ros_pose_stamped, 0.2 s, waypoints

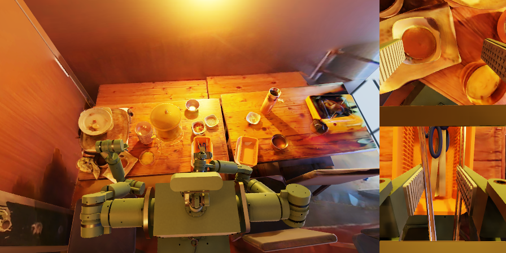R 367 -81 122, 36 -12 -92, 0 -99 13, 35. L 387 443 142, 27 2 -96, 63 -76 16, 85. Camera -119 22 1366, 49 -1 -87, -4 -100 -1
right_pose: {position: {x: 0.3669, y: -0.0813, z: 0.1222}, orientation: {x: 0.981, y: 0.012, z: 0.184, w: 0.065}}
right_gripper: {position: 0.0354}
left_pose: {position: {x: 0.3872, y: 0.4429, z: 0.1420}, orientation: {x: 0.928, y: 0.346, z: 0.130, w: 0.038}}
left_gripper: {position: 0.0852}

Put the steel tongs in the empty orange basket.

right_pose: {position: {x: 0.3719, y: -0.0978, z: 0.1415}, orientation: {x: 0.973, y: -0.032, z: 0.215, w: 0.073}}
right_gripper: {position: 0.0295}
